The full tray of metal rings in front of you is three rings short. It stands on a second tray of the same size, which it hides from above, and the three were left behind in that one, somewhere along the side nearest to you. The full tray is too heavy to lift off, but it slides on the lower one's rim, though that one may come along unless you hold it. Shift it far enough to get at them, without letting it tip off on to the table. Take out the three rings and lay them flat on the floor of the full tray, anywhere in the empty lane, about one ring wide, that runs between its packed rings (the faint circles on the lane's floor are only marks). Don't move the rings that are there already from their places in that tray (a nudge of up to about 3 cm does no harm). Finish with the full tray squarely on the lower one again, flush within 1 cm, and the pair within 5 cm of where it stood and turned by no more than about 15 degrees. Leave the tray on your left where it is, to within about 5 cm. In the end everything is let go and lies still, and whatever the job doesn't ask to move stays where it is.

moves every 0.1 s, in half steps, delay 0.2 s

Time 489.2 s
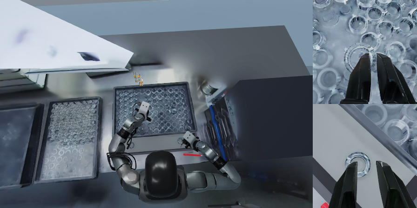C569 R546752287454578542567499575022e589699233 L488741333530572563591498459008e451703270

L487496538506496501493
L493490529506498501493
L495488528506498499493
L498486526506500499493
L500486526508500499493
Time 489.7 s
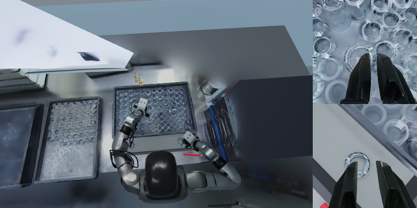C569 R546752287454578542567499575022e589699233 L486744338528573563592498462008e455702272

L500486526508502501493
L500486526506502501493
L500486524506502501493
L501484518506500501493
L502480514506500501493
